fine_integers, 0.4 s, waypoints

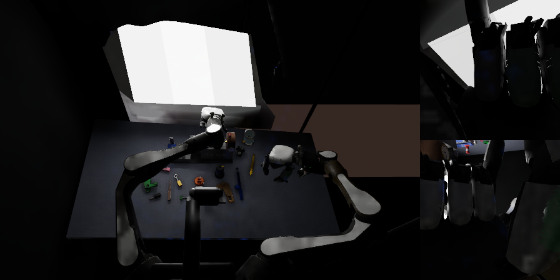R 350 -275 174, -51 50 -70, -70 -71 1, 30, tips 30 100 69, 32 45 75, 19 75 5, 35 73 -7, 50 72 -24. L 545 -37 216, 17 -45 -88, 97 21 8, 48, tips 38 -115 67, 38 -42 71, 19 -76 8, 34 -74 -5, 46 -74 -24. Camera -130 -3 1137, 57 -1 -82, 0 -100 2
35021,-27512,17357,-24581,10120,10339,2978,2996,10048,6945,3179,4542,7465,1924,7538,491,3522,7297,-721,4971,7211,-2404,54523,-3689,21566,17062,20799,-3414,4842,3783,-11511,6684,3840,-4193,7056,1915,-7594,807,3409,-7350,-538,4582,-7372,-2413

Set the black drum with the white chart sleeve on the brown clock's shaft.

34987,-27528,17307,-24679,10058,10236,2807,2990,10135,6966,3176,4434,7496,1924,7537,491,3521,7297,-723,4970,7211,-2404,55582,-4111,17947,13931,22267,-2729,5521,3791,-11449,6681,3839,-4249,7047,1917,-7594,810,3409,-7350,-537,4582,-7372,-2414
